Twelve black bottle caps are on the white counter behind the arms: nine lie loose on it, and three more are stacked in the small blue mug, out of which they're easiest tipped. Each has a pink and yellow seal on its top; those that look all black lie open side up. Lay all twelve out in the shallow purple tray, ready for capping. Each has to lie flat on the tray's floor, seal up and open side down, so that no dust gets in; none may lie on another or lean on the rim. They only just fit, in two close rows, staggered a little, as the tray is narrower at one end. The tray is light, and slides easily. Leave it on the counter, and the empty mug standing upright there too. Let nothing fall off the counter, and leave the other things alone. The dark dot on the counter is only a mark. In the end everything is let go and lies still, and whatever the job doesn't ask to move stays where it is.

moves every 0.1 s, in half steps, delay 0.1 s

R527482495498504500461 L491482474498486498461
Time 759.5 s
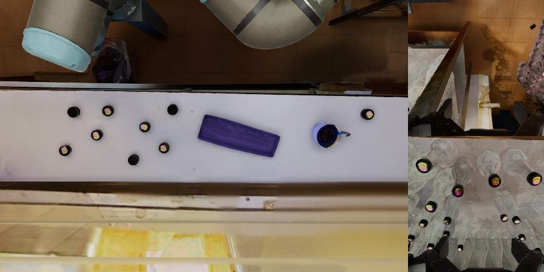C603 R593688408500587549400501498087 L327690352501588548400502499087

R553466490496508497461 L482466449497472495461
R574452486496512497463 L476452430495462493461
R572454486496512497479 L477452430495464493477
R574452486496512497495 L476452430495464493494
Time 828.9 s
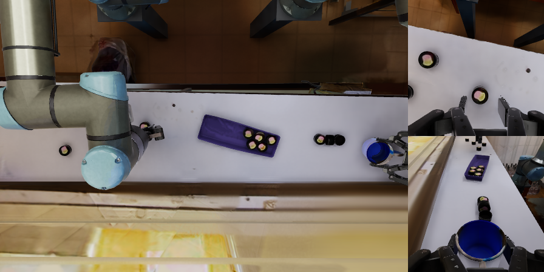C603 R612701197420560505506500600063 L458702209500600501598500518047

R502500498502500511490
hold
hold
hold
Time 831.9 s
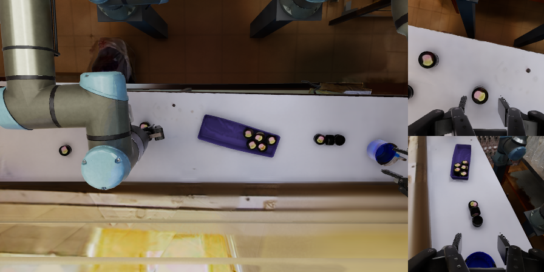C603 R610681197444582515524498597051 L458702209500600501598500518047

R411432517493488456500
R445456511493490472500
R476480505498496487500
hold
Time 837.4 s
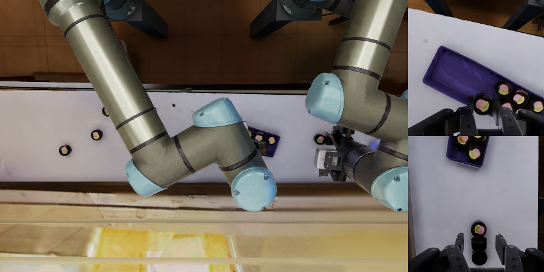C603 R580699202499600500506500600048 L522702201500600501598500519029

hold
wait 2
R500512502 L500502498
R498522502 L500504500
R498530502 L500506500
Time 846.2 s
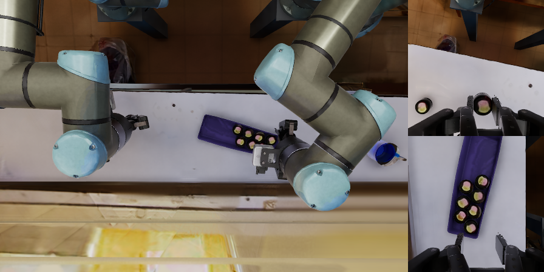C603 R554693203500600500506500600048 L451694217500600500598500518029

R734534482
R708530501
R643520509
R566508507
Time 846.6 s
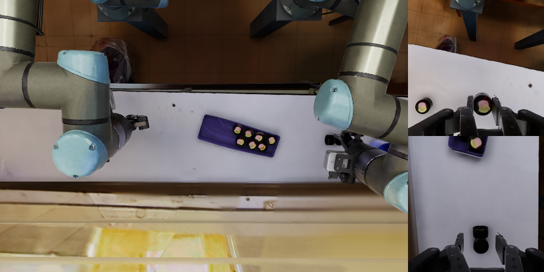C603 R588698202500600500506500600048 L451694217500600500598500518029

R516502503
hold
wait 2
L512500490
L549500469
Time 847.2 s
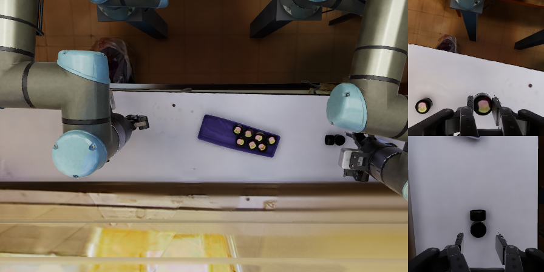C603 R593699202500600500506500600048 L451694217500600500598500518029

L605502444
L663508429
L706520432
L731532449
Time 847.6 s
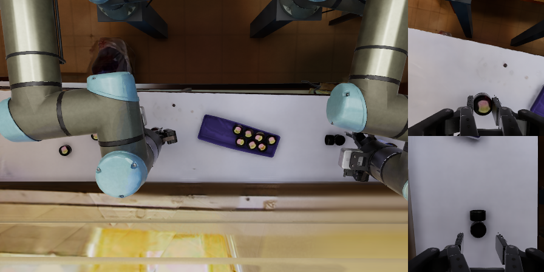C603 R593699202500600500506500600048 L477695206500600500598500518029

L730540471
L699538494
L634528503
L562514505
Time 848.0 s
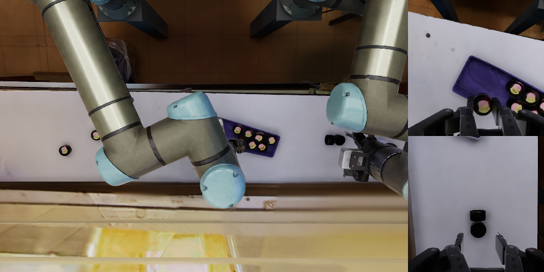C603 R593699202500600500506500600048 L510701202500600500598500519029

L516506499
L500502500
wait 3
R498510500 L500502500
R498522500 L502502500
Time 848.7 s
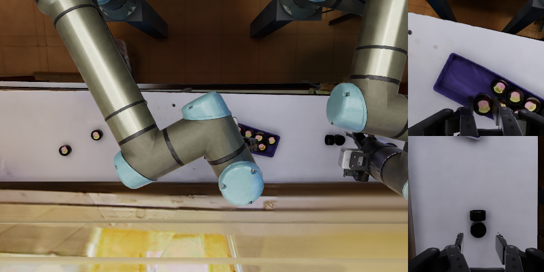C603 R593699202499600500506500600048 L515702203500600500598500519029

R498530500 L502504498
R498530500 L504504499
R496530499 L504506501
R496530501 L504506501
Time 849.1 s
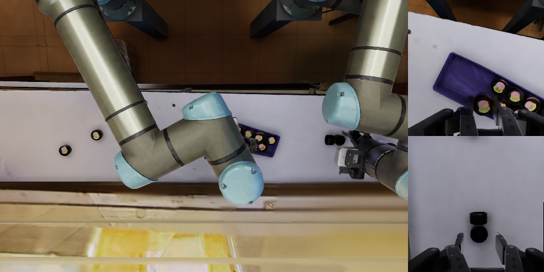C603 R593704202500600500506500600048 L515703203500600500598500518029

R498530502 L502510500
R498530502 L502512500
R498518500500500500460 L502520500
R498508500500500500460 L502522500
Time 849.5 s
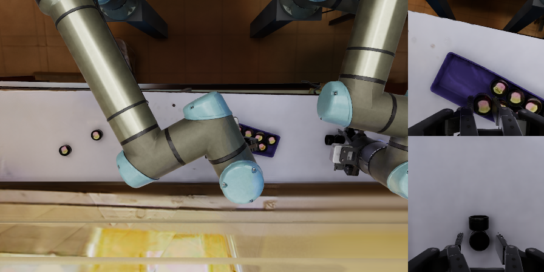C603 R592709202500600500506500600047 L516705203500600500598500518029

R500500500500500500460 L502518498
R500500500500500500470 L505510495
R500500500500500500472 L505502497
R500498500500500500472 L505502497
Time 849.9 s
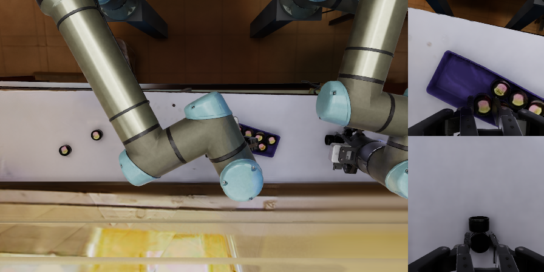C603 R592710202499600500506500600028 L516707202500600500598500518029

R510498500500500500472 L502498500500500500514
R518498500 L502498498500500500507
R527496499 L500498500500500500510
R525496499 L500498498500500500506
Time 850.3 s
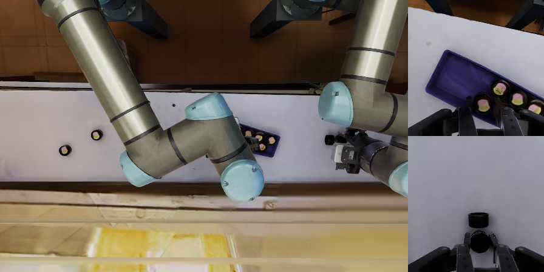C603 R594710202499600500506500600028 L516707202500600501598500518036

R527484499 L500486500500500500509
R527474499 L500472500500500500509
R500462500495494513490 L508462500507496487509
R471460502490488529490 L516462499512492472500
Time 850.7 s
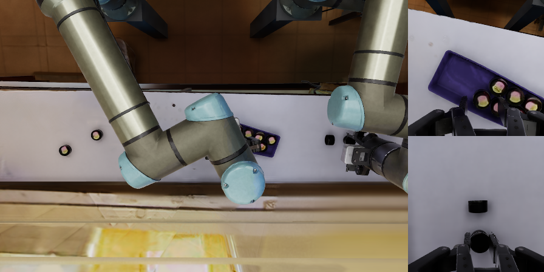C603 R598706202499600500506500600028 L516704202501600501598499518047

R450458504488484540490 L521462498518490463500
R452458507488484540490 L520458500518490463500
R452460507488484538490 L520456500518488463500
R452460507486484538490 L520460500518488463500
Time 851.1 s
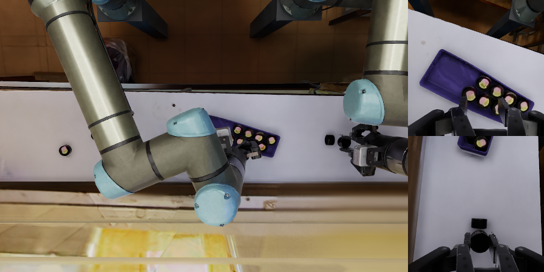C603 R589698203473596490494509599028 L521696202524596513593473524047

R450458506486484540490 L521460498518490463500
R452458507486484540490 L519460498518490463500
R452458507486484540490 L519460498518490463500
R452458505488484538490 L518460500518488463500
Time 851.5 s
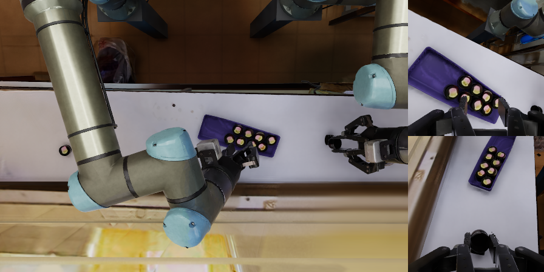C603 R580690204452585478481515597028 L524689202545585526582449525047

R452458507488484540490 L521458498518490463500
R452458505488484540490 L521458498516490462500
R454458507486484540490 L519458498518490463500
R452456505486484538490 L518458500518490463500
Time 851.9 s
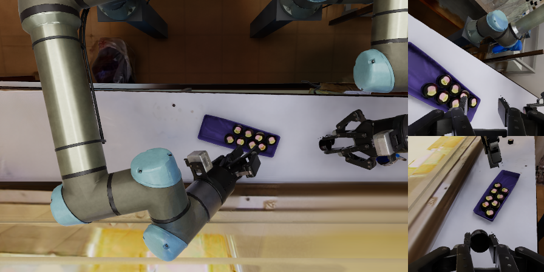C603 R572683205437570467469516594028 L528682202559572537568431524047

R452458507486484538490 L519458498518490463500
R452458507488484538490 L519458498516490462500
R452458507488486540490 L519458498518488463500
R454456507488486540490 L519458498518490461500
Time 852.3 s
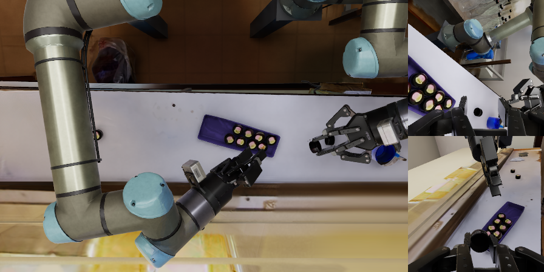C603 R563675206426550455456515589028 L531675203571551549549415519047

R452458507488486540490 L519460498518490461500
R454458507488484538490 L517460495516490462500
R452458505488484538490 L517458495516490462500
R454458505488484540490 L517458497518490463500
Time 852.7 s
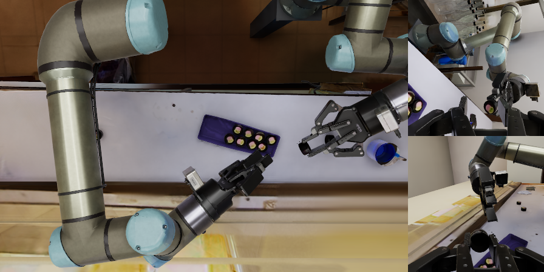C603 R555667207421526445445509583028 L535667202577527558525404511047

R452458505488484540490 L519458498518490463500
R454460505488484540490 L519460498518488463500
R471476502493490525490 L513476498511494476500
R489490502496496509490 L504492499504498491500
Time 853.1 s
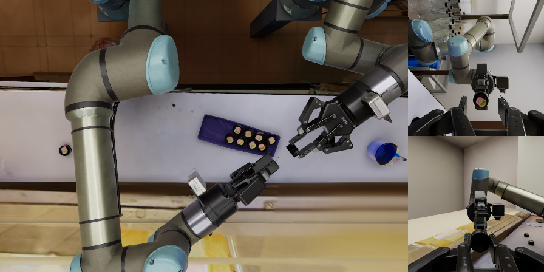C603 R546660208423502436436501577028 L538660202576502565502400501047

hold
hold
hold
hold
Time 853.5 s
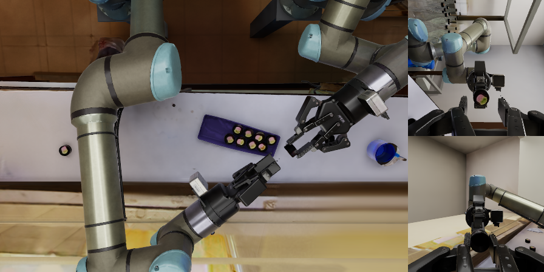C603 R546659209424500435435500576028 L538659202576500565500400500047

R493500493 L507498506
R486500487 L516498509
R479500482 L522500515
R481500484 L522502515
R488500489 L514502509500500500460
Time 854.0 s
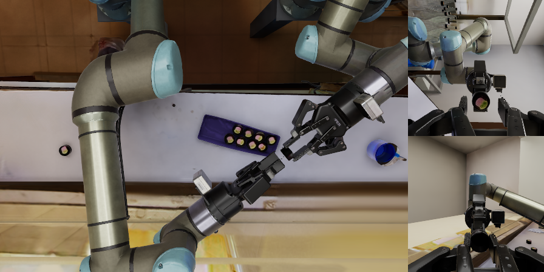C603 R543659206424500435435500576028 L541659204576500565500400500047

R495500495 L507502504500500500460
L502502500500500500460
L500502500502498500468
L502502500502498500471
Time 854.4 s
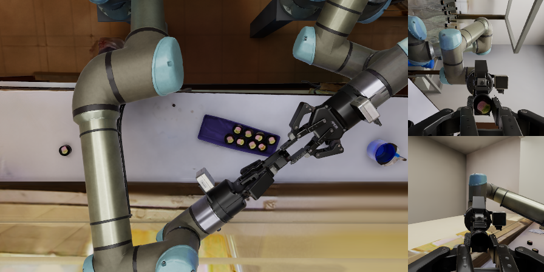C603 R542659205424500435435501576028 L542659204576501565500400500029

L502500502500498500471
R500504500502500500520 L502502502500500500471
R500502500502500500520
R502502502502500500520 L498500500
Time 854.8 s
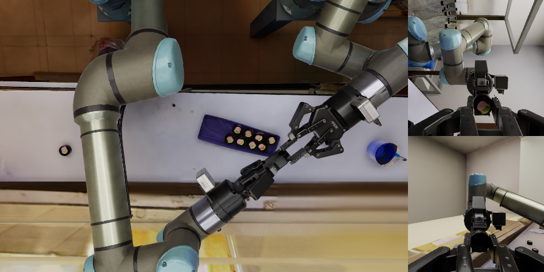C603 R542659205424500435435500576036 L542659205576500565500400500029

R505502505500500500512 L495500495
R514500513 L484500487
R521502518 L478502479
R522500521504508491500 L476504477496504511490
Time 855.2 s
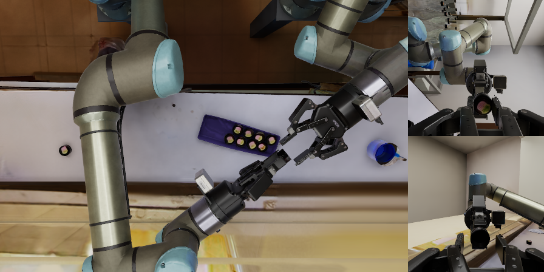C603 R544659207424500435435500576048 L540659203576500565500400500029

R521504518508516479500 L480506480489506522490
R519500518510524469500 L481504484485510536490
R517502518511526467500 L482502486482512539490
R515500515511528467500 L484502487481512541490
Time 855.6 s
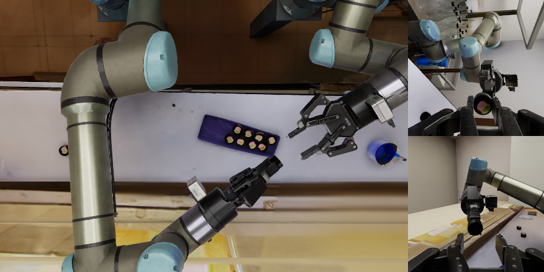C603 R547660210419514444444504582048 L537660200577516561515401507029

R515500515511528467500 L484504487482512539490
R515494517511528466500 L482498486482512539490
R519490518511528466500 L480492486481512541490
R518486520511528466500 L481488484481510541490
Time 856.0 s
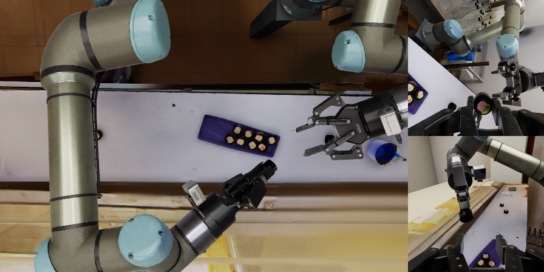C603 R550659213415535460461508592048 L534660197574543552540410517029

R521486518513528466500 L479488482481510541490
R519486518513528466500 L479486483482512539490
R521486517513528466500 L479486483479512541490
R512492511506518479500 L488492489487508526490
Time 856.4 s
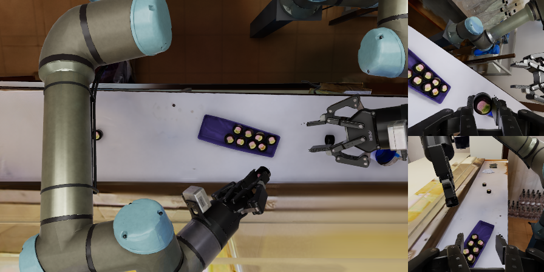C603 R554656217421558482482506598048 L529657194561569539566428523029

R505498505502508490500 L495498495494502511490
L498504498
hold
hold
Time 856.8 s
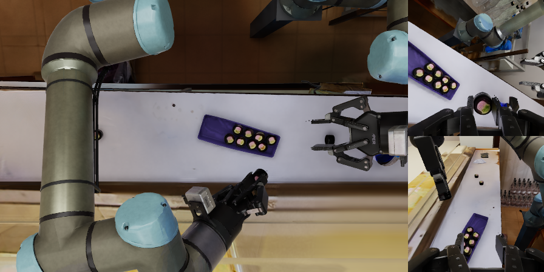C603 R555656217423562485485506599048 L529656193558573536569432525029

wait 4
R508512491
R530544471502502492500
R560588447503504484500
R589626432504510478500
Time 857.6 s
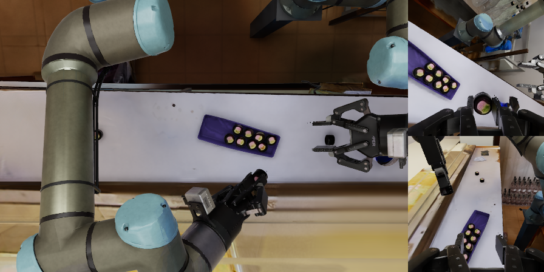C603 R559663213425565486487506599048 L529657193558573536569432524029

R609648434504514478500
R619656449508518479500
R613644466509516484500
R593620482508516489500
